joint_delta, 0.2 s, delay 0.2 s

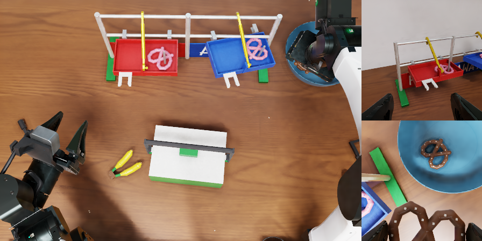R joints 3 106 93 -53 6 31, 442 -261 169, 39 -10 -91, -50 -86 -12, 66. L joints 33 31 12 16 55 1, 256 255 239, 93 -36 -3, -36 -93 0, 51. Camera 28 32 901, 33 1 -94, 1 -100 -1

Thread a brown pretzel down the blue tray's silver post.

R435600513575419211497 L500500500500500500501
